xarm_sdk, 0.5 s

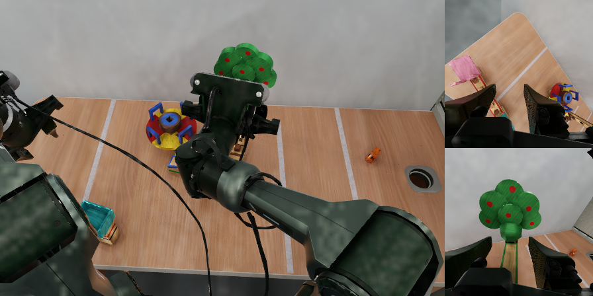R 346 -35 230, 92 -21 -34, -22 -98 1, 67. L 267 341 172, 37 4 -93, 70 -67 25, 53. Camera -112 -31 712, 58 3 -81, 6 -100 0
right.set_servo_cartesian([346.2, -35.4, 230.3, 178.2, -70.2, -10.8])
right.set_gripper_position(568)
left.set_servo_cartesian([266.7, 340.6, 171.9, 164.9, -16.4, 50.6])
left.set_gripper_position(451)

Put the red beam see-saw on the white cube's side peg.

right.set_servo_cartesian([346.2, -35.4, 230.3, 178.4, -70.2, -11.0])
right.set_gripper_position(579)
left.set_servo_cartesian([217.7, 365.8, 117.5, 174.1, -4.7, 67.2])
left.set_gripper_position(458)
